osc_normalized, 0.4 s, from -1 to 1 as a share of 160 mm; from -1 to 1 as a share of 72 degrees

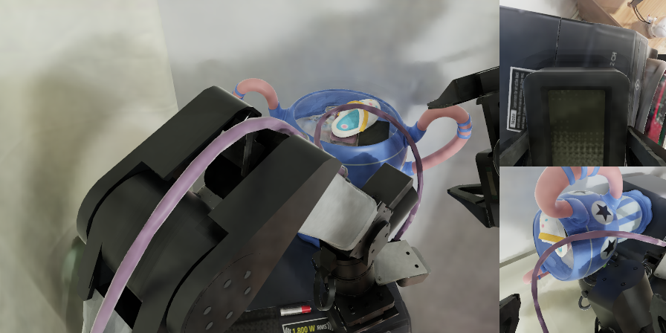R 297 -186 289, 65 35 -68, -65 -20 -73, 89. L 257 -111 28, 6 -20 -98, -96 -27 0, 61. Camera -38 38 652, 67 -2 -74, -7 -100 -3

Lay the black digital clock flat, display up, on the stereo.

[-0.001, 0.000, -0.006, 0.000, 0.001, 0.000, -1.00, -0.024, 0.041, 0.045, 0.011, 0.011, -0.003, -0.68]
